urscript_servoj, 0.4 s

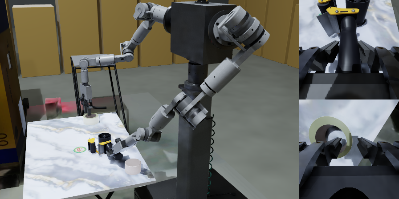R joints 100 -57 -65 -55 33 84 -35, 481 -699 58, -1 -1 -100, 25 -97 1, 40. L joints 47 105 23 -24 -51 -12 -22, 473 -141 25, 17 -75 -64, -97 -22 0, 44. Torso joints 133. Base. Camera 912 1364 908, -38 -86 -34, -92 40 0
servoj([1.7395, -0.9924, -1.1395, -0.9599, 0.5712, 1.4611, -0.6131]) # right
rq_move(119) # right
servoj([0.8117, 1.8262, 0.3991, -0.4265, -0.8871, -0.2103, -0.3875]) # left
rq_move(105) # left
set_torso([0.133])
set_base([0.000, 0.000, 0.0000])

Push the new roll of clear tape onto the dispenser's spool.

servoj([1.7425, -0.9969, -1.1421, -0.9447, 0.5678, 1.4473, -0.6177]) # right
rq_move(114) # right
rq_move(255) # left
set_base([0.000, 0.000, -0.0002])
